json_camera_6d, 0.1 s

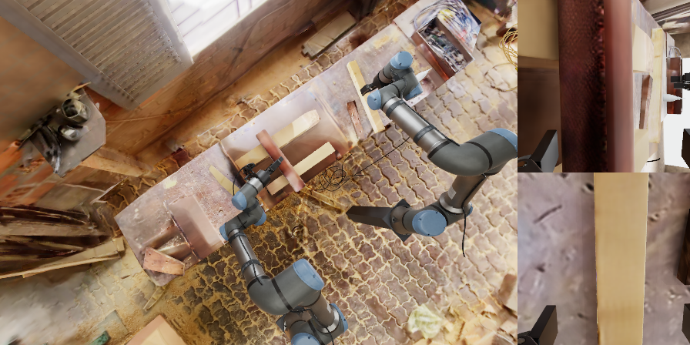R 594 -430 1352, 0 11 99, -94 34 -4, 88. L 99 -57 1273, 61 -63 49, 35 -33 -87, 87. Camera 1370, 0 -12 -99
{"right": {"position": [0.594, -0.430, 1.352], "rotation": [0.339, 0.935, -0.108, -0.941, 0.336, -0.040], "gripper": 0.088}, "left": {"position": [0.099, -0.057, 1.273], "rotation": [-0.709, -0.705, -0.016, 0.353, -0.334, -0.874], "gripper": 0.087}}

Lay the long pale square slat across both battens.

{"right": {"position": [0.594, -0.430, 1.352], "rotation": [0.339, 0.935, -0.109, -0.941, 0.336, -0.040], "gripper": 0.088}, "left": {"position": [0.090, -0.047, 1.262], "rotation": [-0.709, -0.705, -0.021, 0.355, -0.331, -0.874], "gripper": 0.088}}
